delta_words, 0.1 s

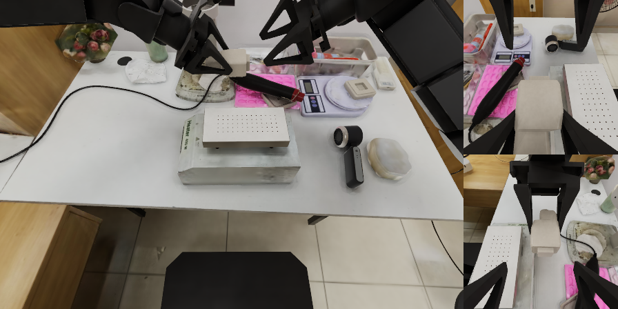R 68 227 361, -81 59 -1, -3 -2 100, 75. L -11 264 368, 81 59 1, 1 1 -100, 44. Base. Camera 485, 0 87 50, 100 0 0

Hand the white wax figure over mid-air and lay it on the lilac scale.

R right 1 away 1 tipaway 0 close 1 L right 3 down 2 near 2 tipaway 0 close 16 B500500500
